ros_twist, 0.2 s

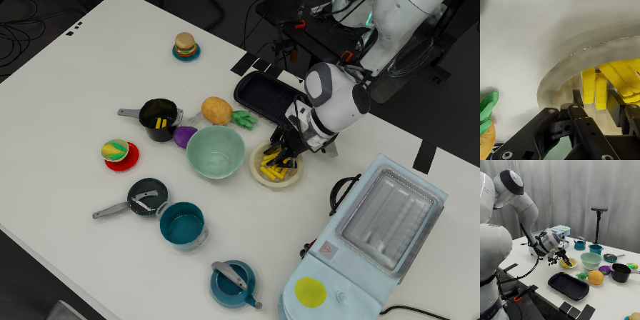R 583 195 22, 42 -37 -83, 52 85 -12, 32. Camera 995 513 981, -31 -34 -89, -74 67 1

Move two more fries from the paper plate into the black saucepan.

twist: {linear: {x: 0.001, y: 0.005, z: 0.001}, angular: {x: 0.00, y: 0.00, z: 0.00}}
gripper: {position: 0.032}
